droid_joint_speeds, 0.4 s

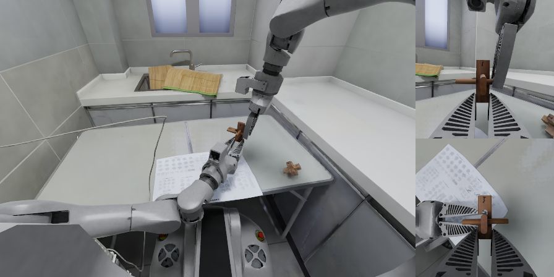R joints 37 -23 -132 -76 84 -57 44, 310 -132 177, 2 15 -99, 85 -52 -6, 27. L joints 53 39 84 -104 -37 -19 41, 314 -101 137, 86 -51 2, -51 -86 2, 26. Base. Camera -237 25 554, 81 0 -59, 1 -100 1

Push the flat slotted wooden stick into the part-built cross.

[0.00, 0.00, 0.00, 0.00, 0.00, 0.00, 0.00, 1.00, 0.00, 0.02, -0.01, 0.00, 0.00, -0.01, -0.02, 1.00, 0.000, 0.000, 0.000]
